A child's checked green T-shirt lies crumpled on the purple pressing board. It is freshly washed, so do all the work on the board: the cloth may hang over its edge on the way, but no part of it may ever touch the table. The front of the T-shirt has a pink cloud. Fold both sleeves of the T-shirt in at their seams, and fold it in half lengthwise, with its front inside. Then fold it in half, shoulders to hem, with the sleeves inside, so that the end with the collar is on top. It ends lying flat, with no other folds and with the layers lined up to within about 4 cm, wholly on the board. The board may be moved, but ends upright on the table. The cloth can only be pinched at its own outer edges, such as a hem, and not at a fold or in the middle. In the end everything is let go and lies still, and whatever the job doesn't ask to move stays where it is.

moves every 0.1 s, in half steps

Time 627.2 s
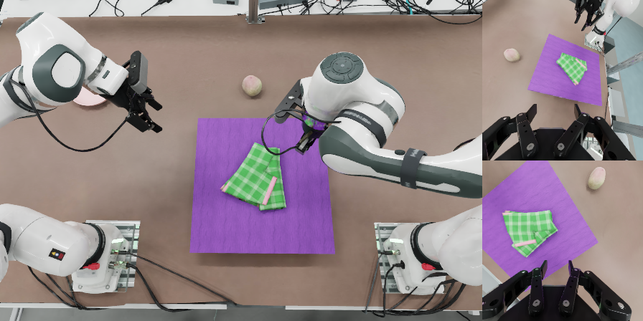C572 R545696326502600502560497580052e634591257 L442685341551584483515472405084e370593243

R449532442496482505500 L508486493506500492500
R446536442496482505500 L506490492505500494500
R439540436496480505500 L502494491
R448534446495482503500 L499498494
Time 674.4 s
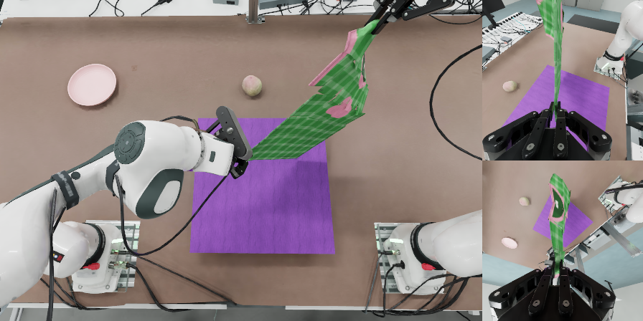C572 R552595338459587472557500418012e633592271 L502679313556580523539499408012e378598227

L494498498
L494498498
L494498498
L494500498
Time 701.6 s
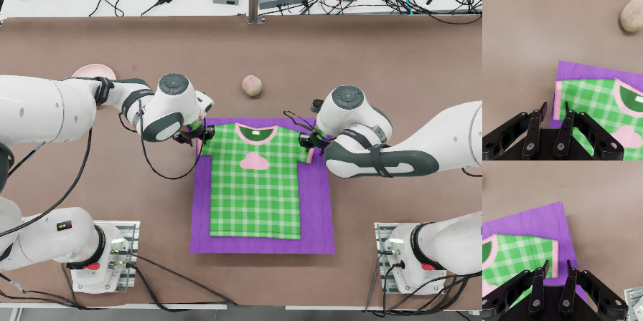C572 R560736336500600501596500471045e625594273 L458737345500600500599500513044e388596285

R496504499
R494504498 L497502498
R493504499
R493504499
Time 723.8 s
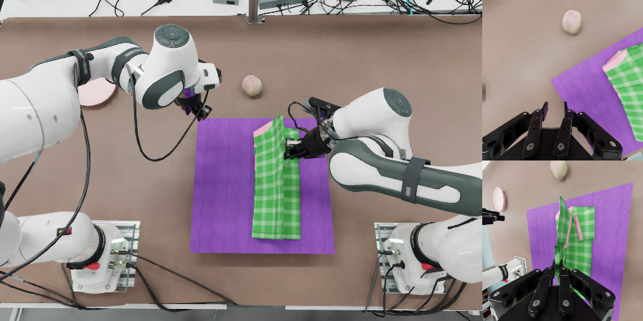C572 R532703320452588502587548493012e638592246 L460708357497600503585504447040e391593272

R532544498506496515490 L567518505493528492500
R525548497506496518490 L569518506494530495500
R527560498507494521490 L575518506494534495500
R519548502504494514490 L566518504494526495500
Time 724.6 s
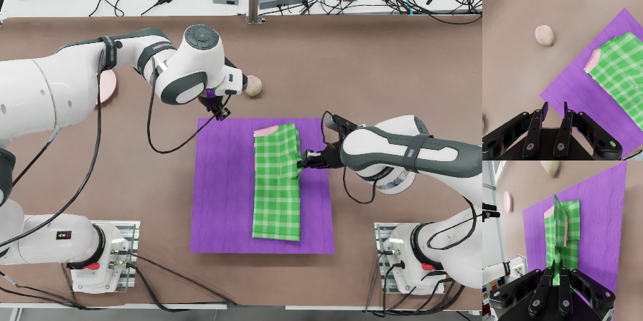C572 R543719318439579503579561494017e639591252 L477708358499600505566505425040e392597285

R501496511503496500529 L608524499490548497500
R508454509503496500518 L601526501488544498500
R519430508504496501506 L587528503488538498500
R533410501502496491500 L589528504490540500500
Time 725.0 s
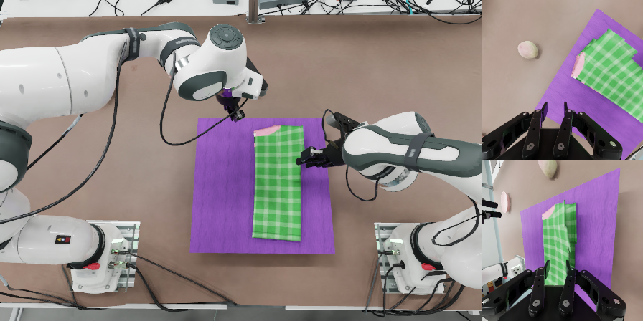C572 R545717320441581503580559495040e641592251 L490709358499600504549504413040e395602295

R548400495501496483500 L593528505490544500500
R542420492502498484500 L576528501490536500500
R546424493504500482500 L576530501492536501500
R543436494503498480500 L572532503492534501500
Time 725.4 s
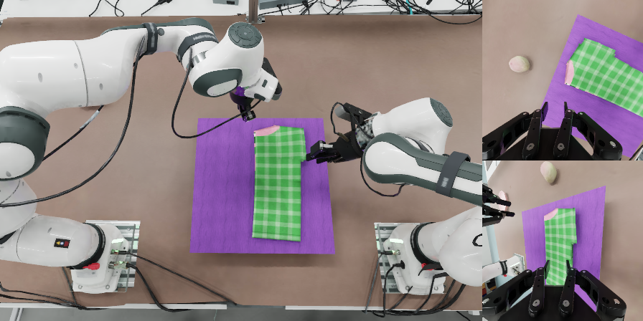C572 R551706319447585502585553495040e650595237 L500709359500600503534503406040e399607302

R542442495501498476500 L569530503493534499500
R530454501502500481500 L556530501493526499500
R522456505504500482500 L538530500493516502500
R516460505504498485500 L521530499493510502500
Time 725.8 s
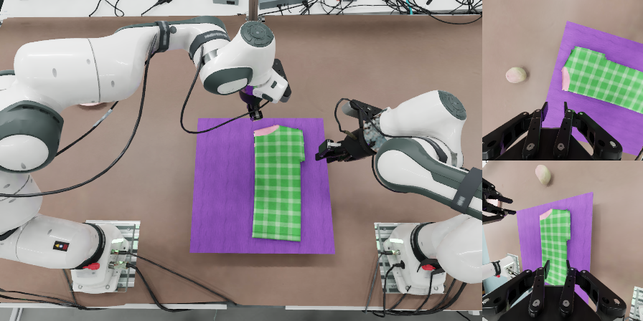C572 R557701317454589502589546495040e652598228 L506709359501600502525502403040e402611306

R513460506502498484500 L514528498493508502500
R511460509503498487500e482512468 L512526497496508502500
R510460510503500487500e482512471 L511526496496506502500
R510462510503500487500 L512524494496506502500
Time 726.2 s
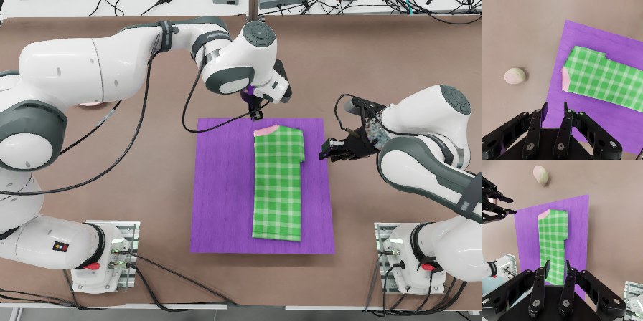C572 R559699317458591501590542495040e651600225 L506711360500600502523502403040e403612307

R511464509503500487500 L511518496
R509464507503498487500 L508510499
R508468506503498490500
R504472508505500491500 L498496503
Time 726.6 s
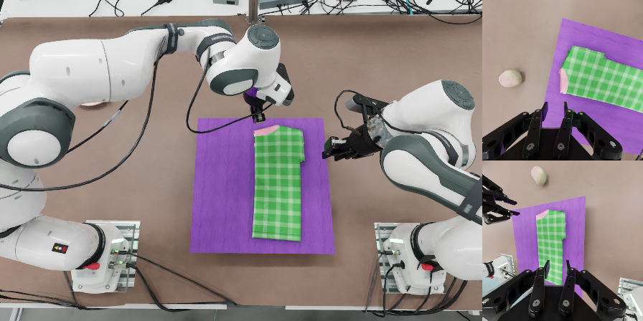C572 R560696317461592501592539495040e650601223 L508714359500600500521500402040e405614309

R501476508503500492500 L496494502
R501478508503500492500 L496494499
R501480508503498492500 L496496499
R501480508503498492500 L494496498
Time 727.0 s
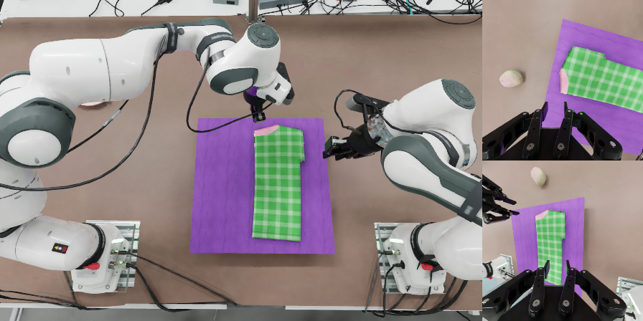C572 R561696317462593501592538495040e650601222 L508713359500600500521500402040e405614309

R498480509 L494496498
R498486506 L494496498
R499494502 L494496498
L494496498
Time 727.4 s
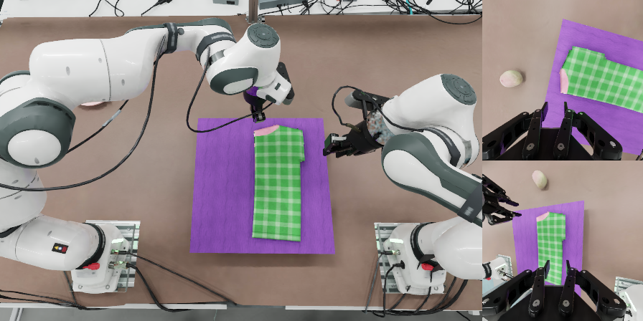C572 R560693318464593502593536496040e649601222 L508713359500600500521500402040e405614309

L494496498
L494498498
L495500496
L495502496
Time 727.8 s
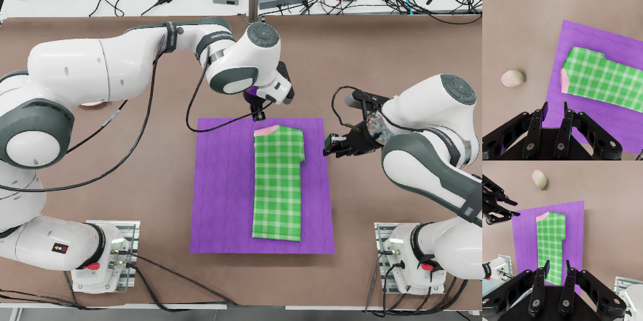C572 R560693318465593502593535496040e649601222 L508712360500600500521500402040e405614308

L495504496
L497504498
hold
hold
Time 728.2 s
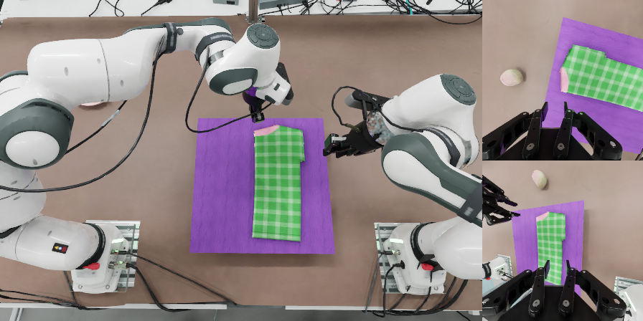C572 R560693318465594502593535496040e649601222 L507713359499600500521500402040e405613308

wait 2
L504500498
L504500498
L504500498
L504500498
hold
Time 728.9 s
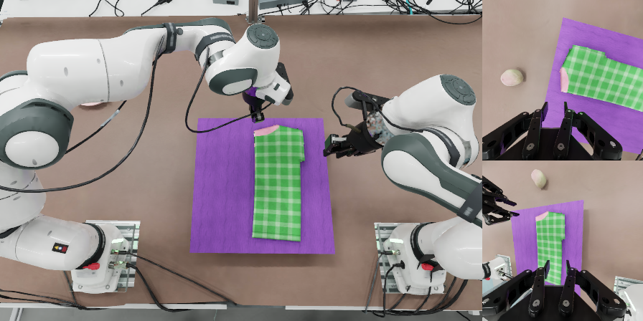C572 R561694318465594502594535496040e649601222 L507713359499600500521501402040e404613308

hold
hold
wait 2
L518524499498494499506
L538546497498492499506
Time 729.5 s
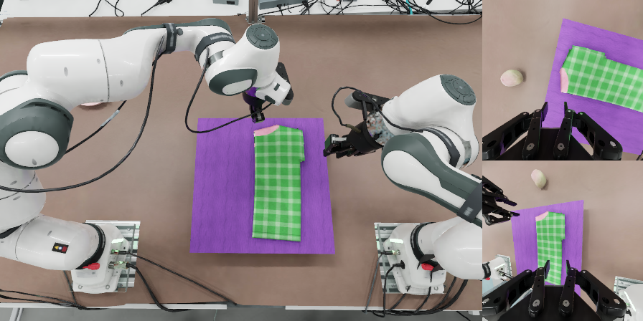C572 R561694318465594502594535496040e649601222 L508713359500600500521501402040e404613308

L549562496498490499506
L558584498499488502500
L562598503500488503500
L560592512502490501500
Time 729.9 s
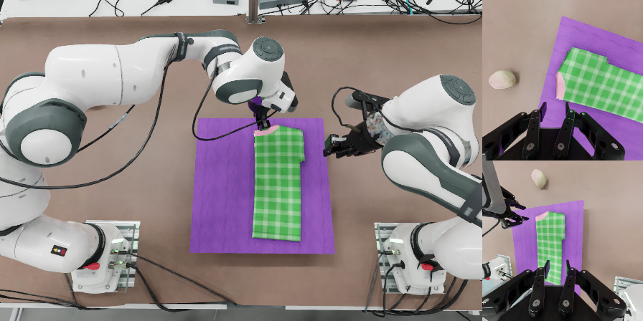C572 R561694318465594502593535496040e649601222 L512722356500600500526499403046e408617310

L549588516502492501500
L538578520
L527566521
L522548520
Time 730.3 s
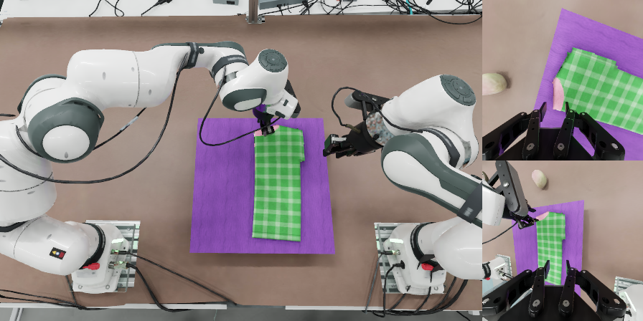C572 R560694318465594502593535496040e649601222 L515732356501600499528498404046e412623313

L521540519
L519538518
L520538516
L520536516
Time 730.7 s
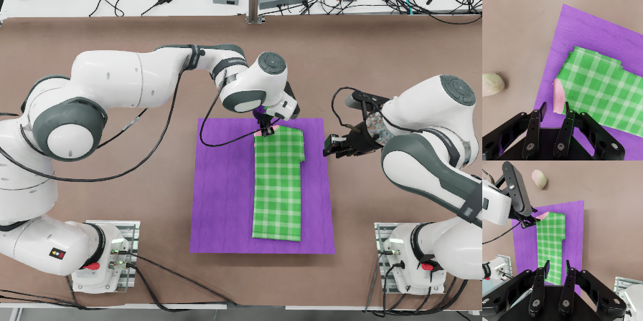C572 R560694318465594502593535496040e649601222 L516735357501600499528498404046e412624314

L520538513
L519540515
L519540515
L519540515
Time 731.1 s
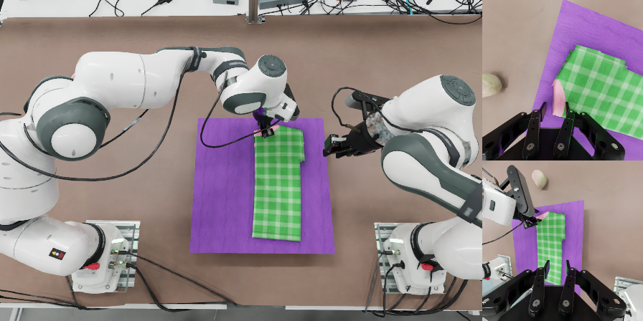C572 R560694318465594502593535496040e649601222 L516737357501600499528498404046e413625315

L519534515
L517528514
L517526514
L517526514
L517526514
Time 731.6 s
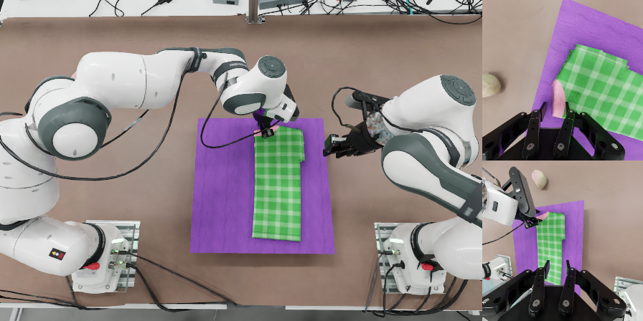C572 R560694318465594502593535496040e649601222 L516738357501600499528498404046e413626315

L517526514
L517524514
L516524512
L516524512
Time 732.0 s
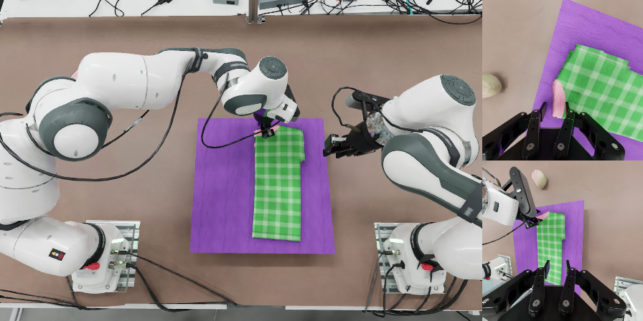C572 R560694318465593502593535496040e649601222 L516738357501600500528499404046e414626315

L516524512
L514524511
L513524510500498500460
L513524510500498500460
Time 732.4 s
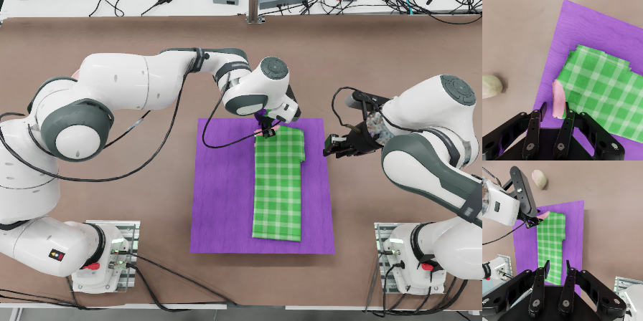C572 R560694318465593502593535496040e649601222 L517738357500600500528500404038e414626315

L511524509500500500460
L505528519500498500469
L505532509497498500482
L508530503497498500488
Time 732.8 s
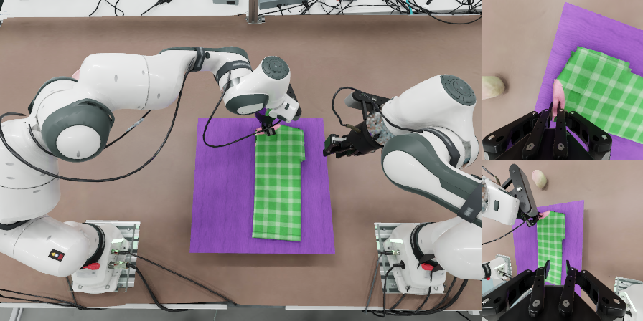C572 R560694318465593502593535496040e649601222 L517737358500600501528501404012e415626315

L508530503497500500488
L508530503497500500488
L506530502
L506530502
L506530502
L506530502
L506484489507504491490
L504438475517508478490
L501392460528514468490
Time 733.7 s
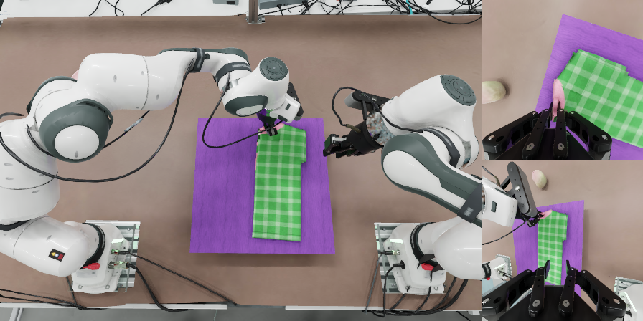C572 R560694318465593502593535496040e649601222 L521735358508600504526502404012e413624313

L481354444533516468490
L456338430539516477490
L444380442532510489490
L440392434532510495490
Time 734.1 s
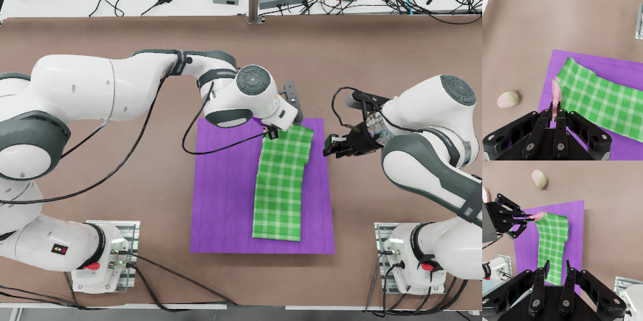C572 R560694318465593502593535496040e649601222 L523714350524596517519513403012e404608301

L448400421532512495490
L459392404532514492490
L457406400529510495490
L451422405530506501490
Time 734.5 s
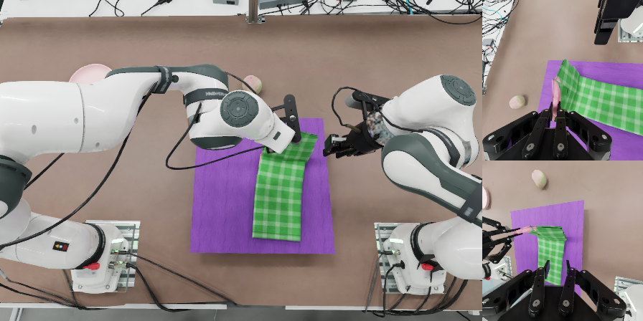C572 R560694318465593502593535496040e649601222 L523700335531591527513525404012e399598283

L449438413529502502490
L455458441523500503490
L460468440522498502490
L468474434520496501490
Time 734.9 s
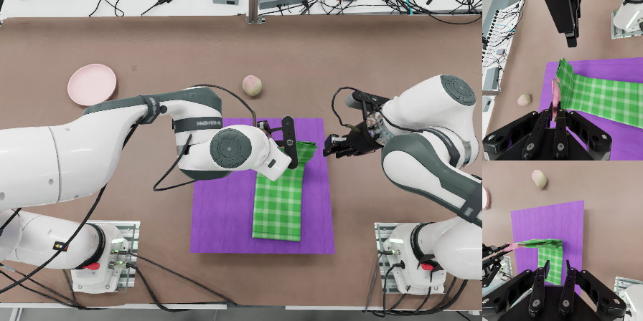C572 R560694318465593502593535496040e649601222 L520694324531588537510535407012e396594265

L473476418518496499490
L476478430516494500490
L473484428520494498490
L473490428522494497490
